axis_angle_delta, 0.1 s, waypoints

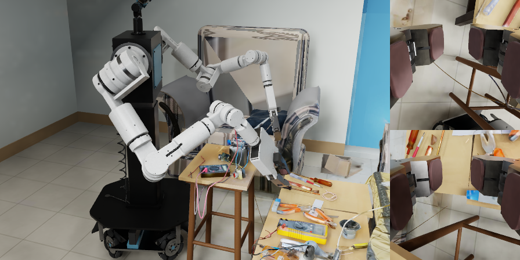R 662 -275 147, 51 43 -74, -13 -82 -56, 45. L 683 194 144, 20 -39 -90, -11 -92 37, 38. Base. Camera 394 -1915 956, -7 94 -34, 100 7 0

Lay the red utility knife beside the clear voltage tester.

right position: -0.8 -1.5 0.0; rotation: 0.21 -0.08 -0.97 0.7; gripper: 4.6
left position: 0.0 0.0 0.0; rotation: 0.91 0.25 -0.34 0.8; gripper: 3.9
base: -0.1 -0.1 1.6
